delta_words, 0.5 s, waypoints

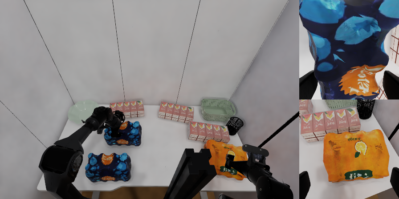R 400 617 254, 20 71 68, 96 1 -29, 99. L -141 728 481, 21 93 30, 1 -31 95, 82. Camera 891, 2 72 70, 100 -3 0

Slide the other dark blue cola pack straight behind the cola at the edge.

R right 0 tipaway 0 open 1 L left 42 down 17 near 58 tipnear 6 ccw 2 tipleft 2 close 40
